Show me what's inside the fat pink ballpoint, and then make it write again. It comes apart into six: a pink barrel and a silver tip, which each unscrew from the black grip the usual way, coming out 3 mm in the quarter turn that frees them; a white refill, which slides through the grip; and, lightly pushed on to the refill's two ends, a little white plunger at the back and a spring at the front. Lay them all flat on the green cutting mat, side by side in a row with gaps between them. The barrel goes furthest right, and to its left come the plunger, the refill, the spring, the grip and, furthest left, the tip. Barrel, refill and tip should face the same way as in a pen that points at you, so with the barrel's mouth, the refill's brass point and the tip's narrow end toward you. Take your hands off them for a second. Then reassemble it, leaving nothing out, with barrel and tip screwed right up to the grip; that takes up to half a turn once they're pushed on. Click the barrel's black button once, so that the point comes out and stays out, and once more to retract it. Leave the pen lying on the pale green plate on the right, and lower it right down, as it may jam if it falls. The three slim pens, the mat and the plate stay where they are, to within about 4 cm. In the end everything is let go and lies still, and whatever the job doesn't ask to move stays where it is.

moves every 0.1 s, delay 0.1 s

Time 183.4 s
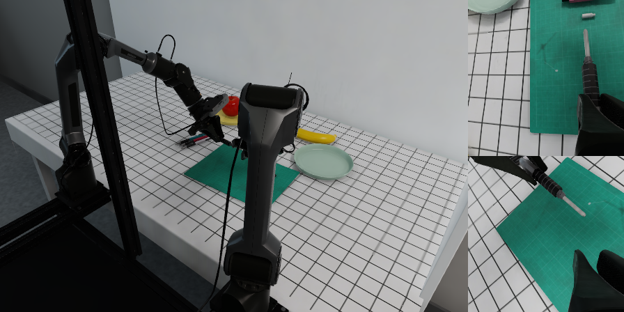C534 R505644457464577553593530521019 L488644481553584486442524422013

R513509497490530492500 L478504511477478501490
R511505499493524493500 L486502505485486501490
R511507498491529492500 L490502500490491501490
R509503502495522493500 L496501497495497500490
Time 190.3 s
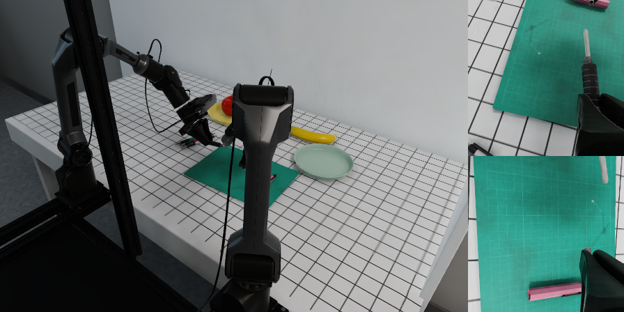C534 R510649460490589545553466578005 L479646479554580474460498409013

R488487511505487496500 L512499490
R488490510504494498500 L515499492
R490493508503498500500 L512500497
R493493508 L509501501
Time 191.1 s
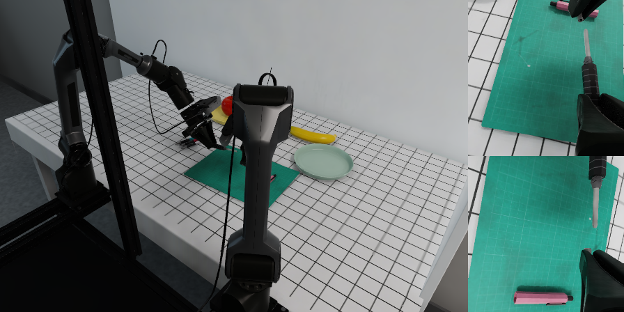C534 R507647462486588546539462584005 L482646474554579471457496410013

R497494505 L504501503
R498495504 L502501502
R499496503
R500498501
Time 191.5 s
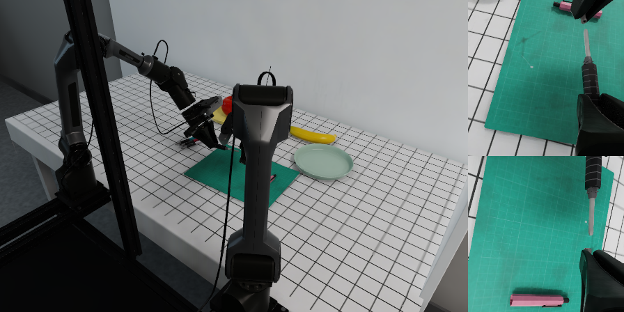C534 R506646463485587547538461584005 L483646475554579472457497410013

hold
hold
R499498501
R497498502
R496498502
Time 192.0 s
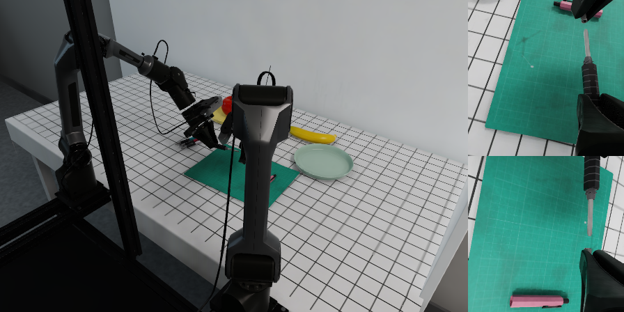C534 R506646463485587547539461584005 L483646475554580472457497410013

R496498503
R497498503
R497499503
R499500503
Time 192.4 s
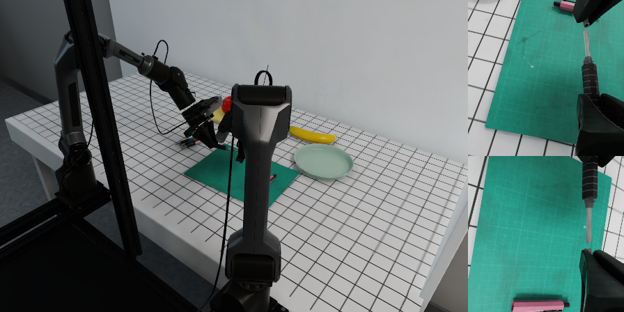C534 R504645464485587547540461583005 L483646475554580472457497410013

R500500502
hold
hold
hold
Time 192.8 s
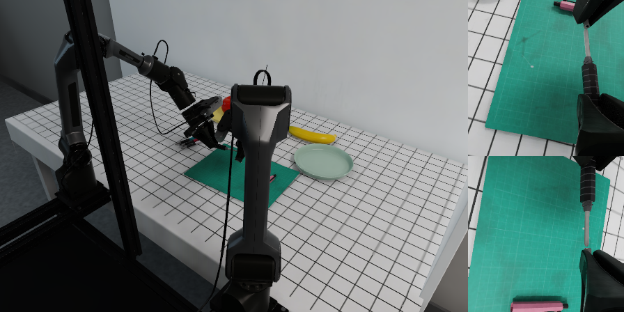C534 R504645464485587548540461583005 L483646475554580472457497410013

hold
hold
hold
hold
hold
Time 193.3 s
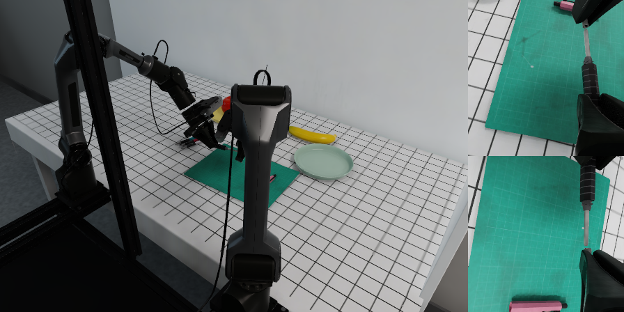C534 R504645464485587548539461583005 L483646475554580472457497410013

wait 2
R499501500
hold
R498501501
R497501501
R497500501
R497500501
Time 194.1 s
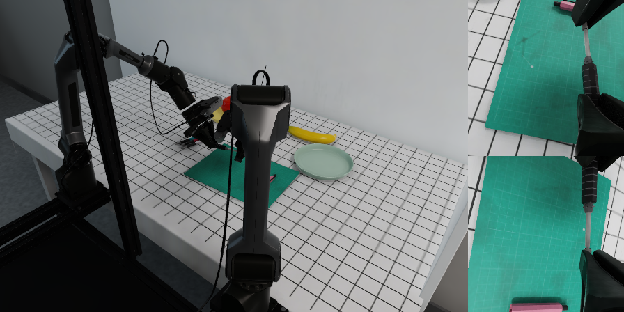C534 R503645465485587548539461583005 L483646475554580472457497410013

R497500501
R497500502
R498500501
hold
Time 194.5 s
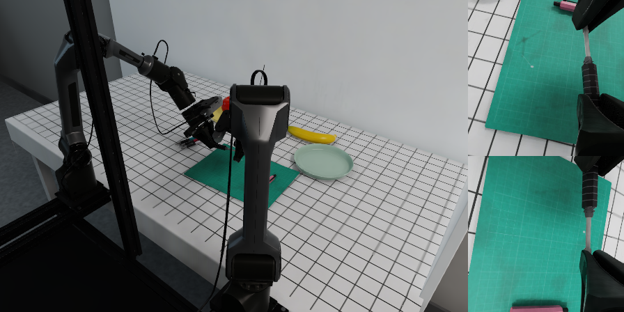C534 R502645465485587548539461583005 L483646475554580472457497410013

hold
hold
R497500502
R494500503
R493499503
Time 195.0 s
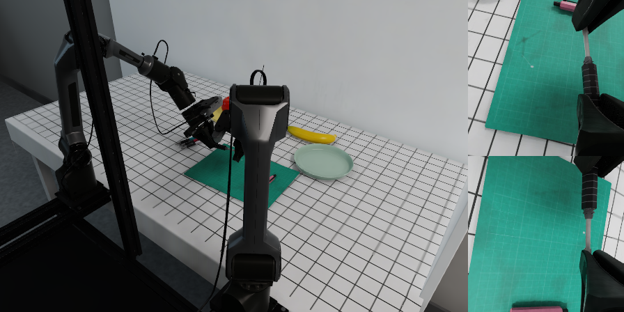C534 R502645465486587548539461583005 L483646475554580472457497410013

R492499503
R493499503
R493500503
R495500502
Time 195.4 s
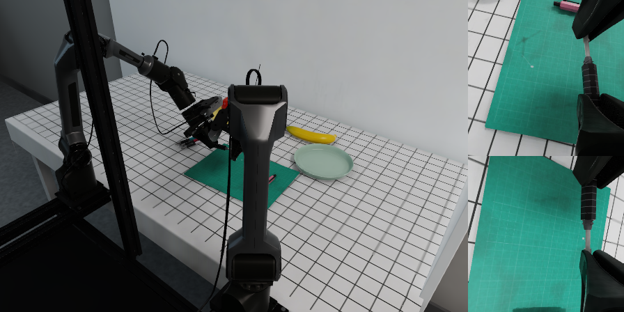C534 R500645466486587548539461583005 L483646475554580472457498410013

R496499501
R497499500
R496499500
R496499500
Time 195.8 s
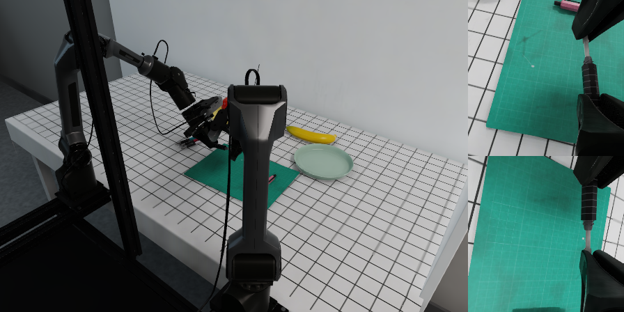C534 R500645467487587548539460583005 L483646475554580473457498410013

R497499500
R497499500
R498500500
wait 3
R499500500500500500523
R499500500500500500523
R500500500500500500513
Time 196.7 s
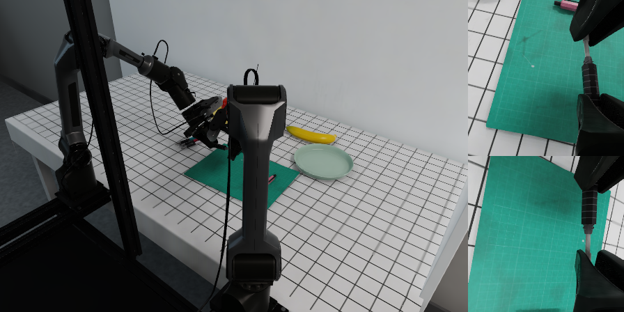C534 R498645467486587548538460583021 L483646475554580473457498410013

R503501500
R503501500
R502501500
R502500500
R503493495499502501500 L495500503498499500490
R503485490499504501500 L490500505497498500490
R506484486497512503500 L489498505492492500490
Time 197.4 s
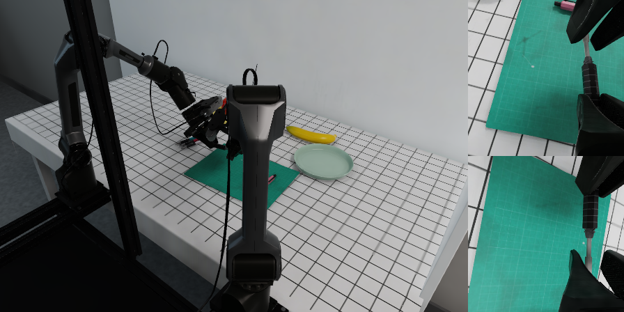C534 R498645467486587548539461583027 L483646475554580473458497409013

R509486483496518504500 L490496503487487501490
R512497479493529507500 L497492499479479501490
R515506476491538509500 L502490497472473501490
R517511475490545510500 L505489495467468501490
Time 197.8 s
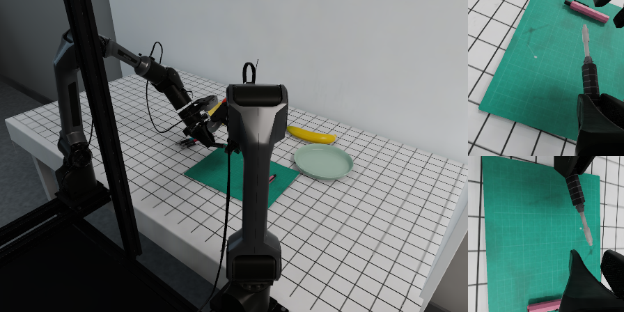C534 R501641463492588547561467572027 L481646476558576471473484405013

R518513475490548511500 L507488494465465501490
R520513475490550511500 L508488494463464501490
R520513475489550511500 L509488495463463501490
R520515475489551511500 L510487496464463500490
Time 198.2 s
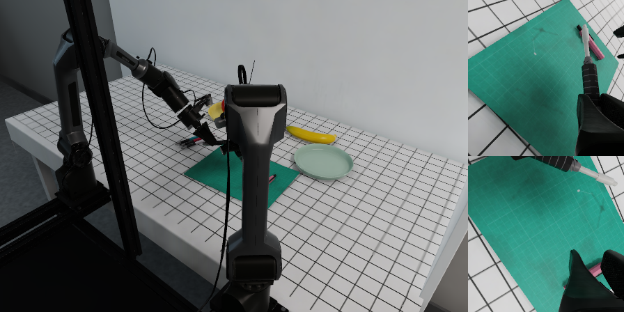C534 R505644457503591540591481538027 L483644475567568469506453412013

R519516476488550511500 L510486497464463500490
R519516477489550511500 L507489501476474500490
R520516477489550511500 L504493501488487500490
R518521479490546510500 L501495500497496499490
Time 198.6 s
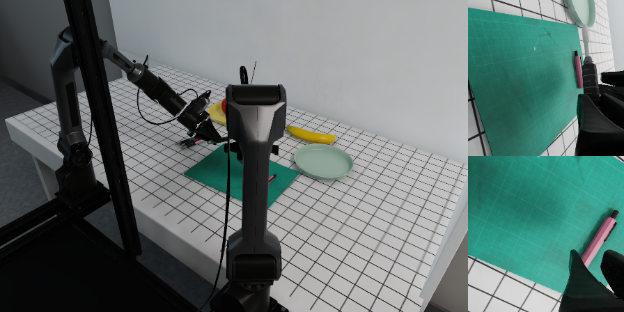C534 R511649449510597523597495477027 L486641474578558475539425447013

R515526480490543510500 L500496499
R510519486493528506500 L500497499
R505510491496514503500 L500497499
R502503495498504501500 L500497499
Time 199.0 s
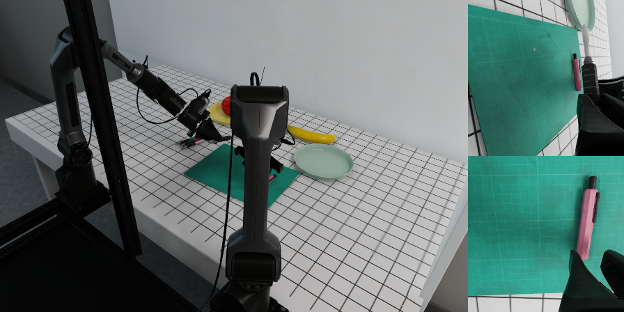C534 R515656445508599512579501439027 L486641474578557475540423449013

R502501495
R502501495
R502501496
R501501496
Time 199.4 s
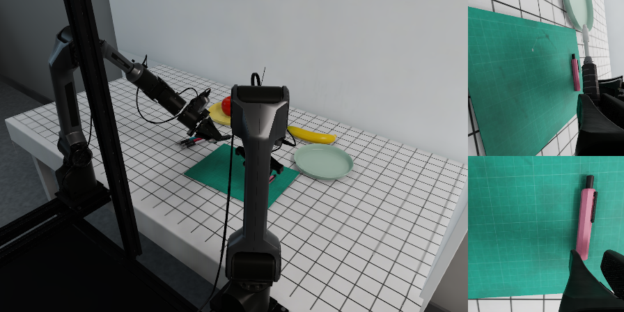C534 R515656445508599512578501438027 L486640474579557476539423449013

R501501496
R501500497
R500500498
hold
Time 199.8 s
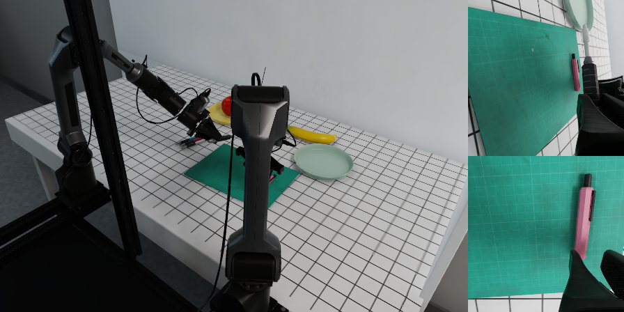C534 R515656444508599511578500438027 L486640474579557476539424449013

hold
hold
R504507505
R509513510
R510516513
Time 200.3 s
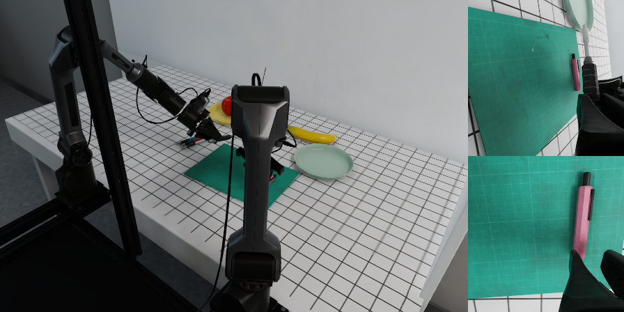C534 R516657443508599509578499437027 L486640474579557476539424449013

R510515515
R506511514
R504508512503500500500
R502506510503500500500
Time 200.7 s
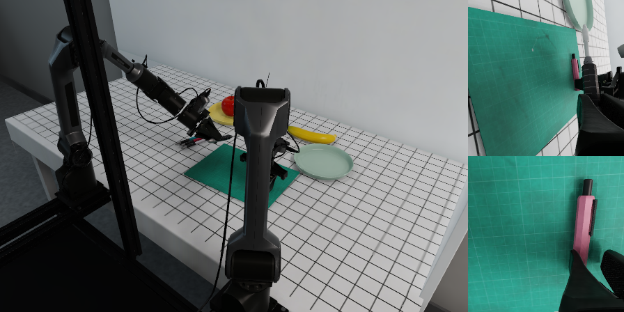C534 R518662445508599507577498437027 L486640474579557476539424449013

R502505509
R501503509503499499500
R501501508503499499500
R501500508
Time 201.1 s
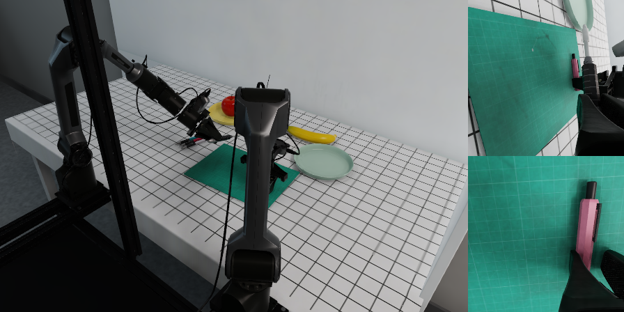C534 R519664445508599507577498437027 L486640474579557476539424449013

R500500507
R500500507
R500500507
R500500506
R500500505
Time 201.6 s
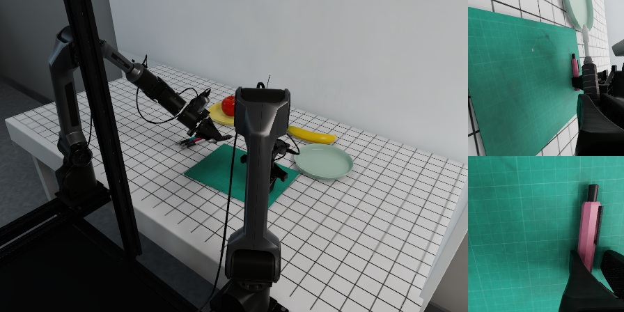C534 R519664446508599508577499437027 L486640474579557476539424449013

R500500504
hold
hold
hold
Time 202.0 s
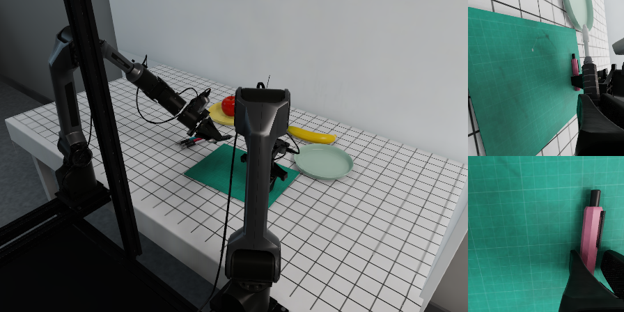C534 R519664447508599509578499437027 L486640474579557476539424449013

R501500500500500500473
R500500500500500500473
R500500499500500500487
R500500498499500500488
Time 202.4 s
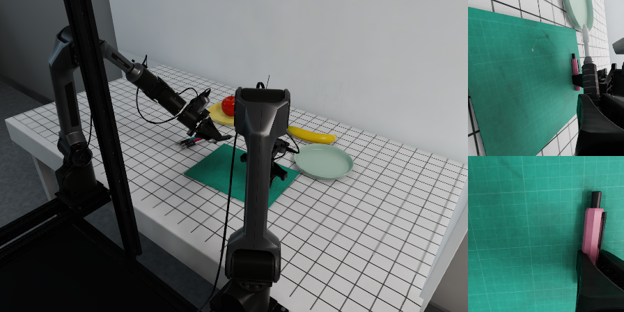C534 R519664448509599510578499437013 L486640474579557476539424449013

R500500498499500500488
R500500498499500500488
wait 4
R500487502501501502490 L499500499
R499474504502502503490 L498500498
R498467516508505508490 L498500498
R497463528513508514490 L498500498
R495467543520512522490 L498500498
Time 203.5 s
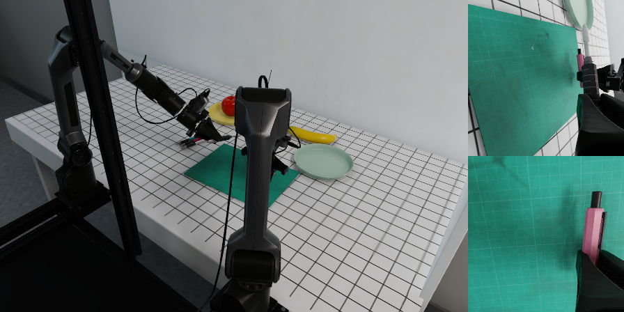C534 R519660449507599511577502436013 L486640473579557475539424449013

R493470554525514527490 L497500497
R492472563529516530490 L496500496500501500490
R493474571532518532490 L496499496
R494477567530517530490 L496499496
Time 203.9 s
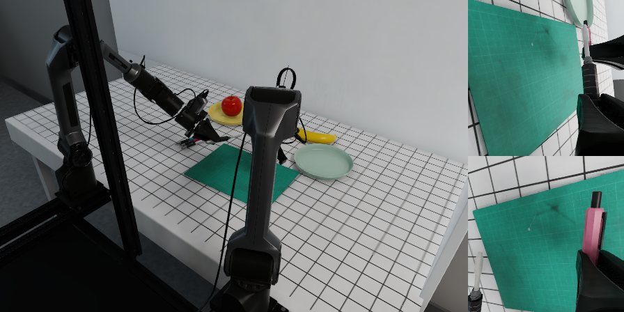C534 R516651466481591538558542430013 L485640472578557475539424449013

R495478561528517527490 L495499494
R496480547522513521490 L497500495
R497482536518511516490 L499500497
R497486520512507509490 L503500500
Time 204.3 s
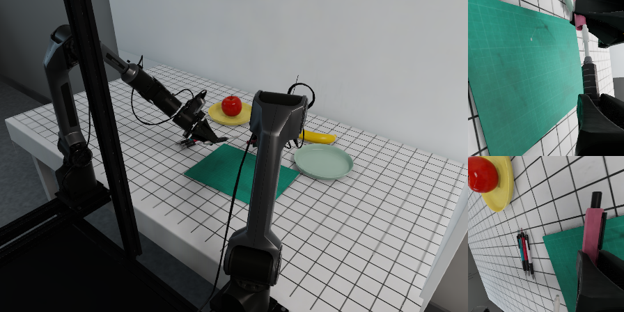C534 R513647484466569564529573438013 L483640471578557475539424448013

R497489509507505504490 L506500502500501500490
R498494502503503501490 L509500505
R499495501 L512500507
R500493502 L509501505
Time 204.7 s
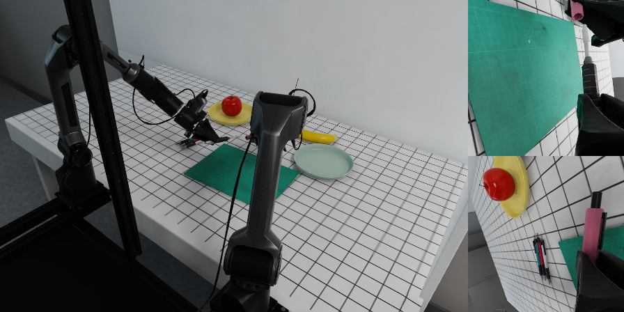C534 R513646487466563570522578441013 L484640471578557474538424448013

R501492502 L506502503
R501492502 L503502502
R501492502 L502502502
R501493501 L502502502
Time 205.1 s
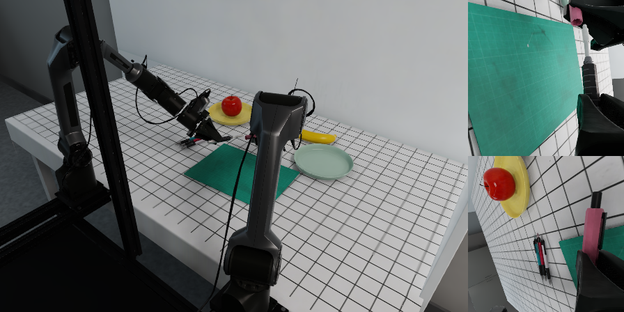C534 R512645487466562570522578441013 L486640472578557474538424448013

R501495501 L502502502
R500498500 L501501502
L501501501
hold
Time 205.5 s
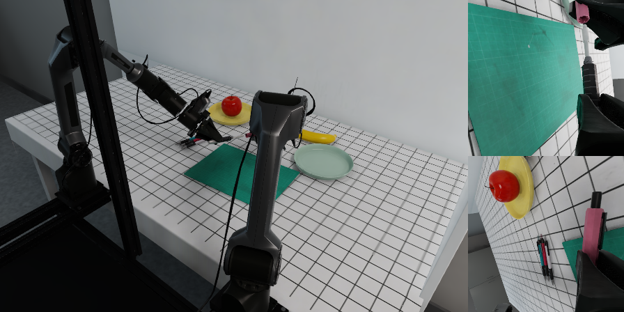C534 R513644488467562571522579442013 L487640472578557474538424448013

hold
R499500499
R499499498
R498499497
R497499497
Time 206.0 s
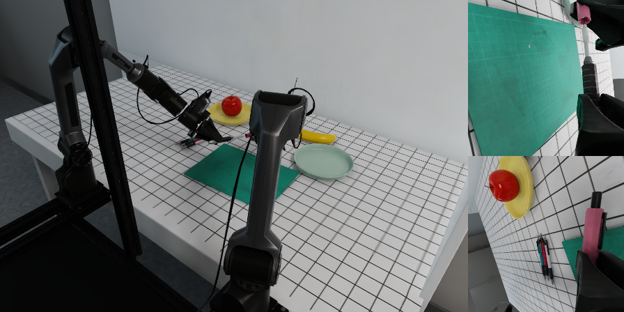C534 R512644487467562571522579442013 L487640472578557474538424448013

R497500499
R499500500
hold
hold
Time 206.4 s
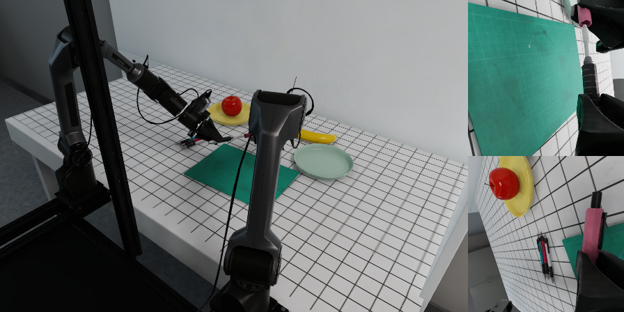C534 R511643487467562571522579442013 L487640472578557474538424448013

hold
R497500498
R494500497
R493500496
R492499496
R495499497
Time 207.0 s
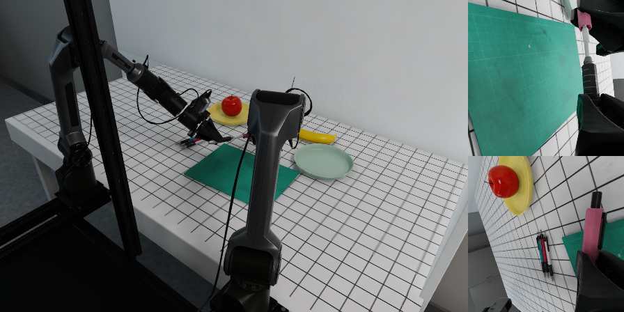C534 R510643486467562571522579442013 L487640472578557474538424448013

R498500499
hold
hold
hold
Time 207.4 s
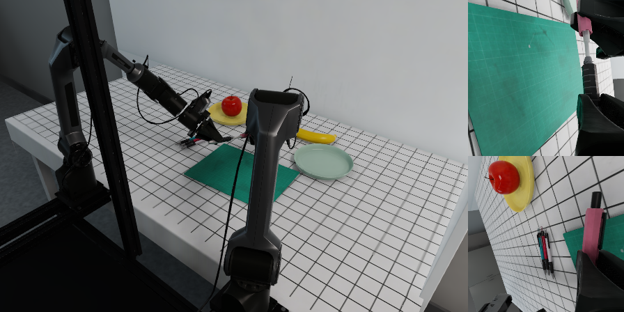C534 R508643485466561571522579443013 L487640472578557474538424448013

R496500497
R492500495
R490499494
R490499494
R491499495
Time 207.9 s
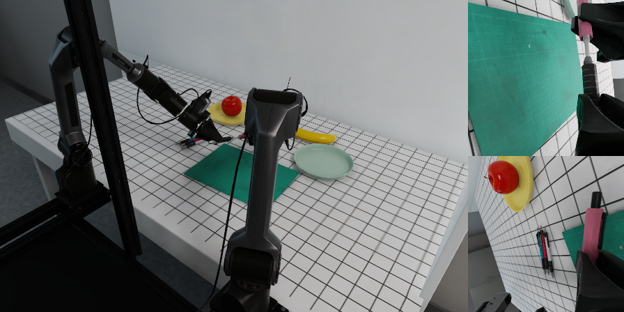C534 R507643484467562572522579442013 L487640472578557474538424448013

R492499495
R493499496
R493499496
R495500497
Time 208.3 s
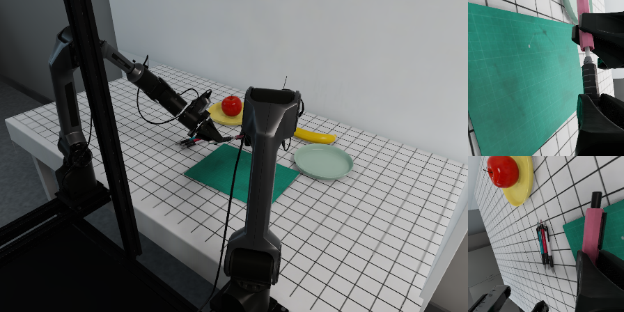C534 R504643483467562572522579442013 L487640472578557474538424448013

R497500498
hold
hold
hold
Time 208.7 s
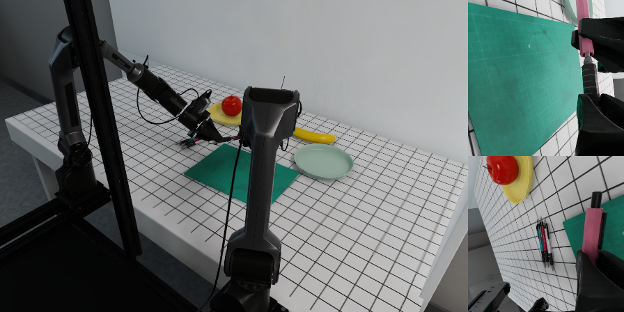C534 R503643482467562572522579442013 L487640472578557474538424448013

hold
R499499500
R498499499
R497499499
R497500498
R496500498
R497500498
R497500498
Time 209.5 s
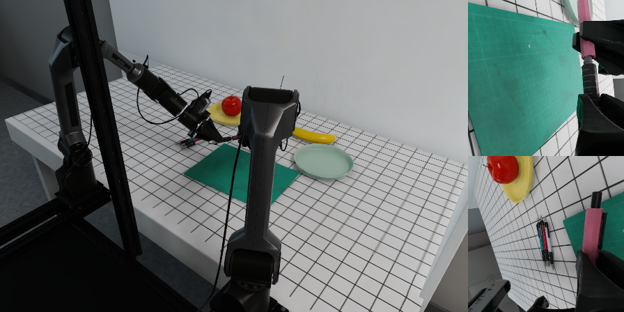C534 R502642481467562572522579442013 L487640472578557474538424448013

R497500498
R497500499
R498500499
hold
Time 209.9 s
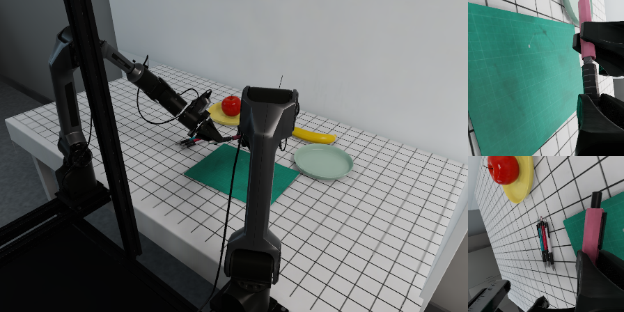C534 R502642481468562572522579442013 L487640472578557474538424448013

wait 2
R498501499
R496501498
R495501498
R494501497
R495501497
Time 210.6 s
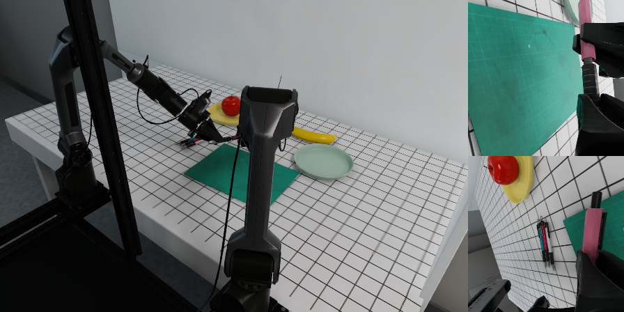C534 R501642481469562572522579442013 L487640472578557474538424448013

R497500498
R496500498
R496501498
R497501499
R497501499
R497501499
R497501499
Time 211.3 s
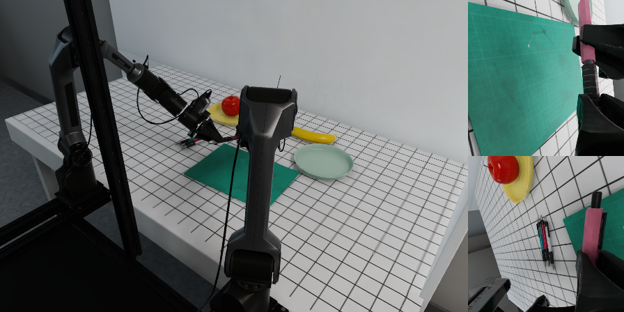C534 R501642481469562572522579442013 L487640472578557474538424448013

R498500499
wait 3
R500499500498500498490 L501500501508501503490
R502498501496500496490 L501500502515502506490
R502497502495501495490 L501500503521503509490
R503495503495502494490 L501498504524503509490
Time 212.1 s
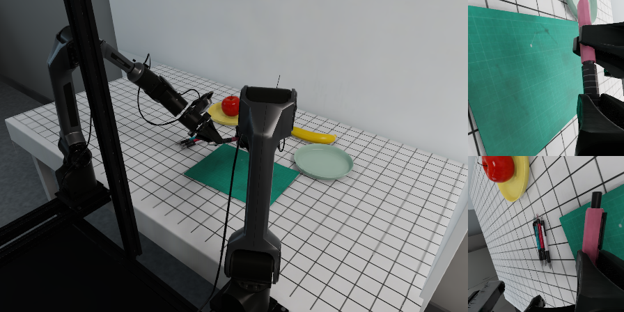C534 R501643480469565570523576440013 L487641471575562477540430441013

R503494503495503493490 L501497504525502509490
R503493504496503493490 L501497505525502508490
R503492505496503493490 L502496506525502508490
R504492506496504493490 L502496507526502507490
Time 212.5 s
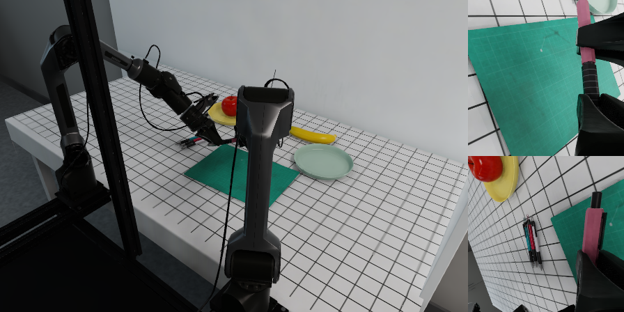C534 R501643479474572564528569434013 L486642471566575491543453423013

R504491505496504493490 L502495506526502507490
R503492505496504493490 L502496505526502507490
R503492505496504493490 L502497505526501507490
R503492505496504494490 L502497505525501507490
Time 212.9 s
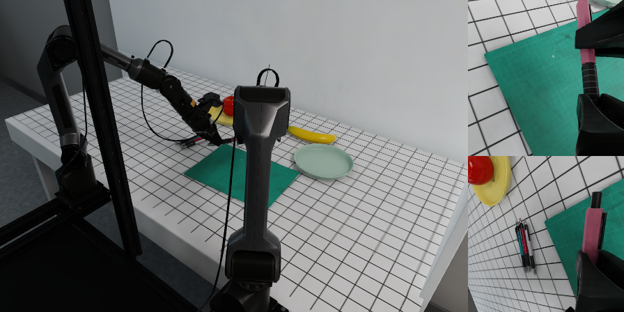C534 R501642479481578560532562429013 L487641472558581510542481411013

R503493505496504494490 L501498505525501507490
R501495504496503494490 L499500505525500508490
R501497504495503494490 L498501505525500509490
R500497504495503495490 L498501506526500509490
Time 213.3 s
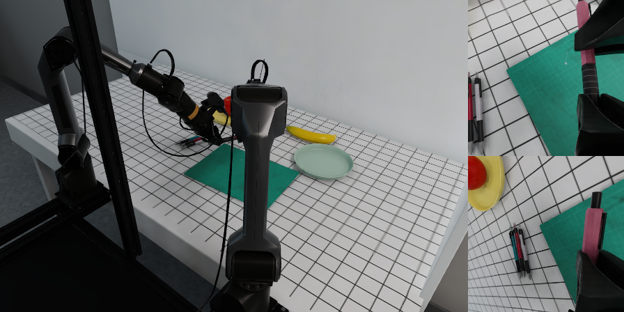C534 R501641479489583555535555424013 L487640472552579531540510409013

R500496504495504495490 L498500507526499508490
R500496504495504495490 L498499507526499508490
R500496504495504495490 L498498507526499508490
R501495504496504495490 L497498507527499508490
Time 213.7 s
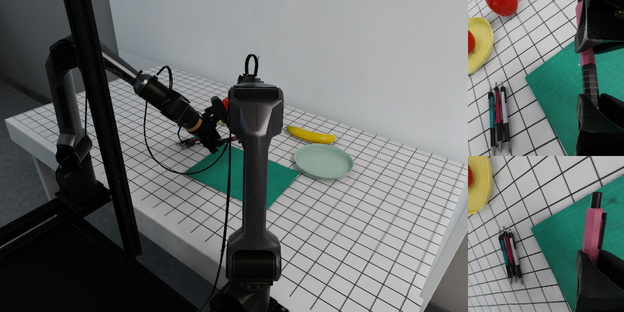C534 R502641478495588548537546419013 L487641473547572551536537414013

R501495505498503497490 L497498507519499505490
R500496505 L497498506512499502490
R500496505 L498498505507499501490
R500497505 L498499505505500502490
